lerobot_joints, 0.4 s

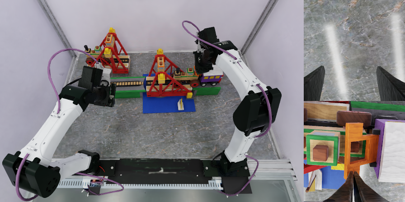R joints 15 107 102 -54 5 9, 429 -199 187, 51 6 -86, 8 -100 -2, 0. L joints -16 67 63 -50 -3 -5, 269 234 181, 56 -11 -82, -18 -98 0, 54. Camera -110 4 850, 49 3 -87, 1 -100 -3
{"right_j1.pos": 14.6, "right_j2.pos": 107.5, "right_j3.pos": 102.3, "right_j4.pos": -54.5, "right_j5.pos": 5.0, "right_j6.pos": 9.4, "right_grip.pos": 0, "left_j1.pos": -16.0, "left_j2.pos": 67.3, "left_j3.pos": 62.6, "left_j4.pos": -50.4, "left_j5.pos": -3.0, "left_j6.pos": -4.9, "left_grip.pos": 63}

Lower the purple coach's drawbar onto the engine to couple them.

{"right_j1.pos": 16.2, "right_j2.pos": 107.7, "right_j3.pos": 97.9, "right_j4.pos": -51.1, "right_j5.pos": 6.9, "right_j6.pos": 11.9, "right_grip.pos": 0, "left_j1.pos": -16.0, "left_j2.pos": 67.3, "left_j3.pos": 62.6, "left_j4.pos": -50.4, "left_j5.pos": -3.0, "left_j6.pos": -4.9, "left_grip.pos": 64}
